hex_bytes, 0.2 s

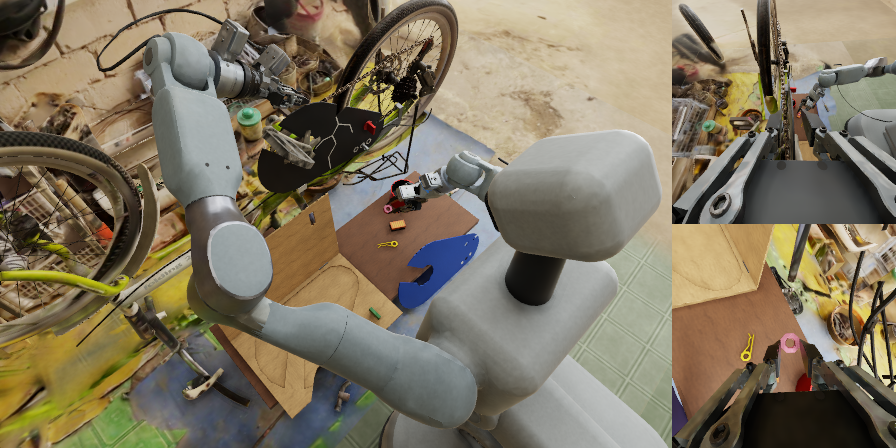R 170 1158 813, -62 78 11, -27 -34 90, 27. L -75 622 723, 58 65 50, 65 0 -76, 26. Camera 1436, 0 84 55, 100 0 0

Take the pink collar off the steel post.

79C7BE9409147A2909FEE800800800800800800BE6
